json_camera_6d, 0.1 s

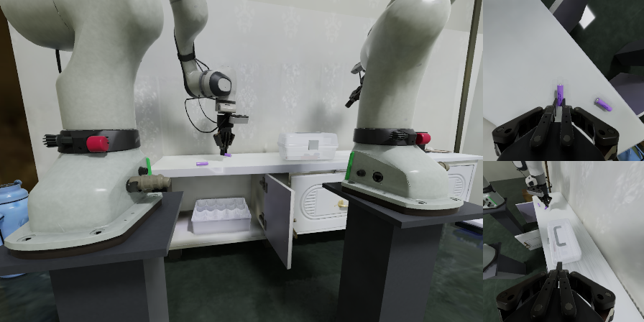R 504 -265 911, -61 76 22, 12 -19 97, 0. L -81 -39 886, -8 97 22, -52 15 -84, 13. Camera 498, 0 -98 -19
{"right": {"position": [0.504, -0.265, 0.911], "rotation": [-0.779, -0.626, -0.022, 0.124, -0.188, 0.974], "gripper": 0.000}, "left": {"position": [-0.081, -0.039, 0.886], "rotation": [0.848, 0.178, -0.499, -0.524, 0.147, -0.839], "gripper": 0.013}}

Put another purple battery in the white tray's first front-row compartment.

{"right": {"position": [0.504, -0.265, 0.911], "rotation": [-0.779, -0.626, -0.022, 0.124, -0.189, 0.974], "gripper": 0.000}, "left": {"position": [-0.072, -0.041, 0.795], "rotation": [0.756, 0.387, -0.527, -0.605, 0.109, -0.789], "gripper": 0.000}}
